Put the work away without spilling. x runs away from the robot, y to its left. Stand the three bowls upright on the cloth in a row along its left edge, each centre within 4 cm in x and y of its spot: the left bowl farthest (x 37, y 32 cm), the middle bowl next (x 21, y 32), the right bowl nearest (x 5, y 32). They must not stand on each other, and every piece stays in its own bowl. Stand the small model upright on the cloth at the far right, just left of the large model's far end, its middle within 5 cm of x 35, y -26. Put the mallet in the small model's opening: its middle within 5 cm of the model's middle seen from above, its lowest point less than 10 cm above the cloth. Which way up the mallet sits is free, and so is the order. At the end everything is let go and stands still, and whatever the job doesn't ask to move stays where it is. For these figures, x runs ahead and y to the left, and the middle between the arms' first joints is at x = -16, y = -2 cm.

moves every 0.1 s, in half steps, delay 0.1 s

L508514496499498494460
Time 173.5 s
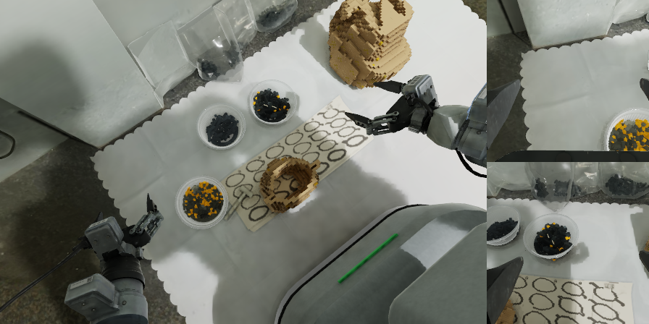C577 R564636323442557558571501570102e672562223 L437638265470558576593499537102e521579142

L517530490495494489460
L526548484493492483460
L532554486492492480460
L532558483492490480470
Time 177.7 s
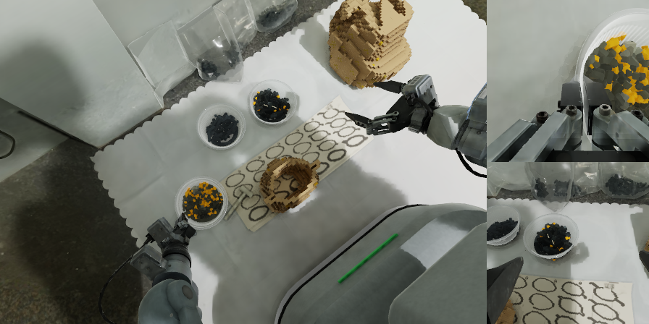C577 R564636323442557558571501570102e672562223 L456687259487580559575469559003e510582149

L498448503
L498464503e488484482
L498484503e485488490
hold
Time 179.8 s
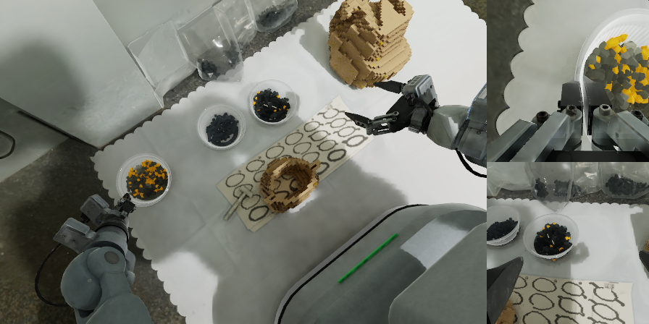C577 R564636323442557558571501570102e672562223 L418680273477580556566470569003e487582166

L466514513e464490526
L460512511499496502498
L473508507
L489514505
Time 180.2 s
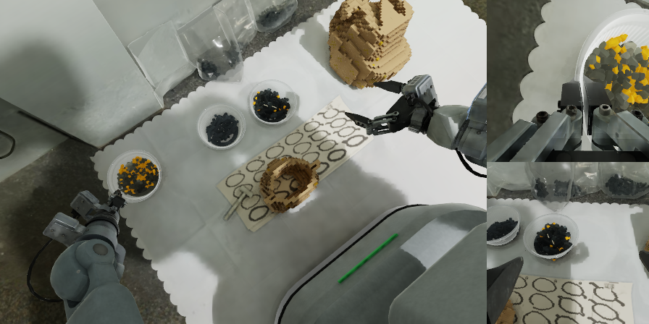C577 R564636323442557558571501570102e672562223 L411682275476580556564470571003e482581171

L495518504e483494513
L498518503e483494513
L496516499
L494514501
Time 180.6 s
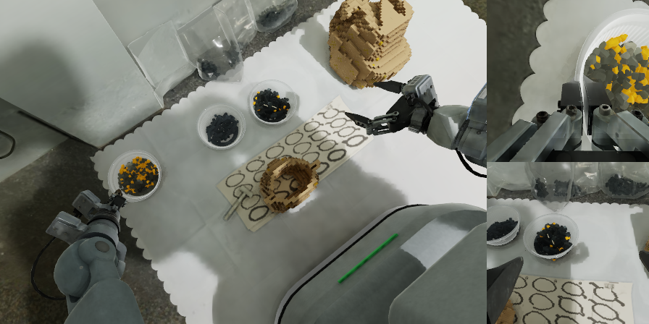C577 R564636323442557558571501570102e672562223 L411685275476580556564470571003e481581173

L497514505
L498516503
L498510503
L499504502498500499529
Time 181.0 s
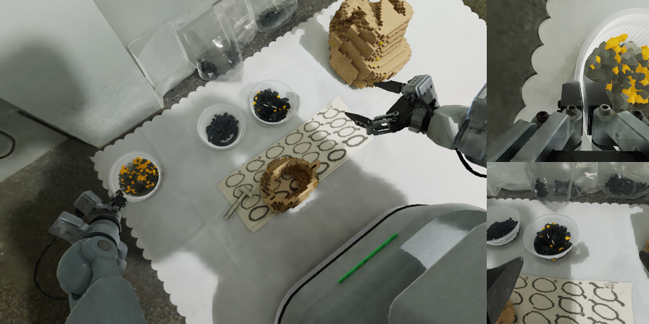C577 R564636323442557558571501570102e672562223 L410688276476579556563469571003e480581175

L500502500498500499529e492494501
L500502500500500500523e491494499
L498502499500500500507
hold
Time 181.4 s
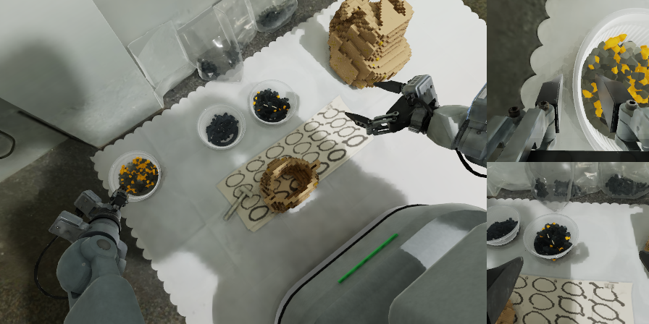C577 R564636323442557558571501570102e672562223 L410688276476580556563469571030e479581176

hold
hold
hold
hold
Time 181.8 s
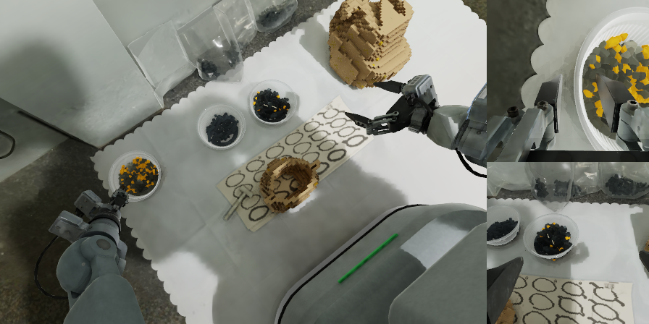C577 R564636323442557558571501570102e672562223 L410688276476580556563469571031e479581176

hold
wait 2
L496480495
L493462490
L489442487
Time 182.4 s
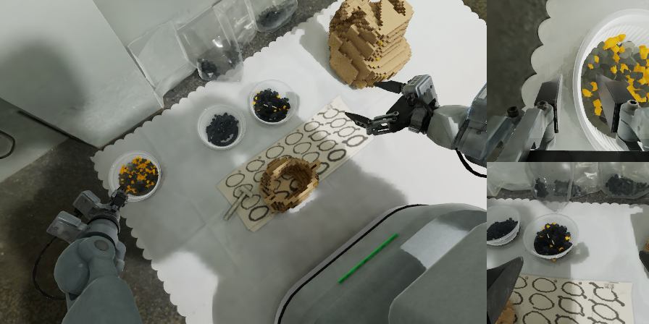C577 R564636323442557558571501570102e672562223 L409685275476580555563469571031e479579173

L493434490
L517446510502506501500
L542464530502512501500e487482481
L564486541500514500500e489488492
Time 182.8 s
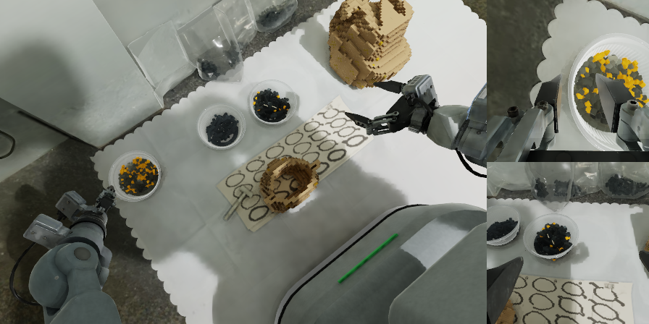C577 R564636323442557558571501570102e672562223 L410675275477579556565469570031e478577168

L563494540499514502500
L565498547500514500500
L563498545500512500500
L563498545500512500500
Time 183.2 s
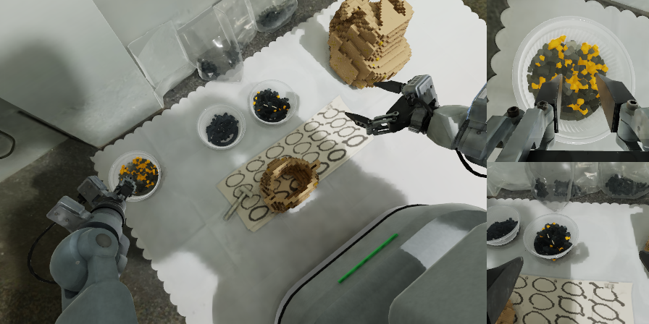C577 R564636323442557558571501570102e672562223 L424674284483580558571469563031e476576168

L565498544500514500500e491498513
L563498543500514500500e485494514
L560496543500512500500
L562496544500512500500
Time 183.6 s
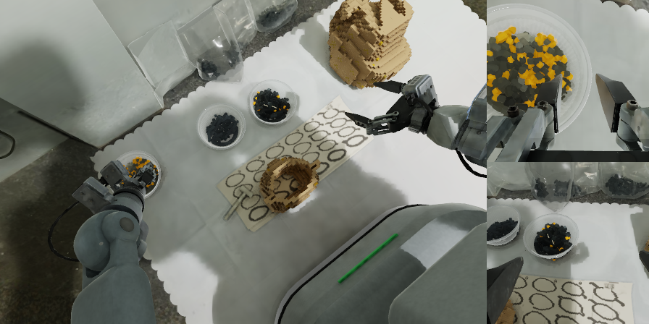C577 R564636323442557558571501570102e672562223 L436674292488580559576469557031e476577171

L565496547500514500500
L562498544500514500500
L562498544500512500500e490500525
L563498543500512500500e487498525
